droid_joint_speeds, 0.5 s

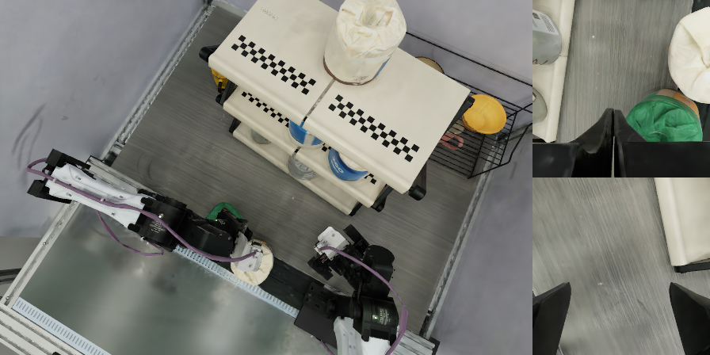R joints 18 35 36 -51 -28 -46, 153 -193 139, 39 62 -68, 92 -34 21, 90. L joints -85 64 62 -47 -18 15, 85 34 214, 36 -59 -72, -92 -9 -38, 0. Camera 70 -35 988, 19 10 -98, 47 -88 0

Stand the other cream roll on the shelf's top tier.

[0.53, 0.90, 0.04, 0.02, -0.31, -0.97, 0.13, -1.04, 0.52, 0.14, -0.39, -0.42, -1.25, 1.00]
